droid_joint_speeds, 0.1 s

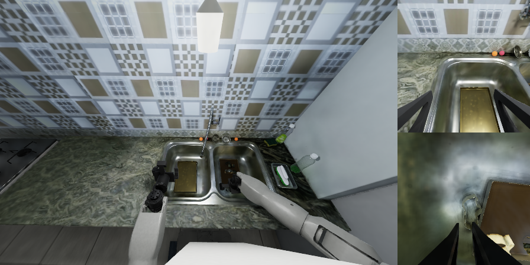R joints -14 -36 54 82 38 -30 60, 416 -195 -122, -1 0 -100, 100 8 -1, 19. L joints -30 3 2 -125 3 26 0, 454 237 193, 94 -1 -35, -1 -100 0, 89. Torso joints -100. Base. Camera 156 59 805, 67 0 -74, 1 -100 0

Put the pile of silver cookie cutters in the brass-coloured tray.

[0.01, 0.00, 0.01, 0.00, 0.02, 0.03, 0.00, 0.77, 0.00, 0.00, 0.00, 0.00, 0.00, 0.00, 0.00, 0.01, 0.000, 0.000, 0.000, 0.00]
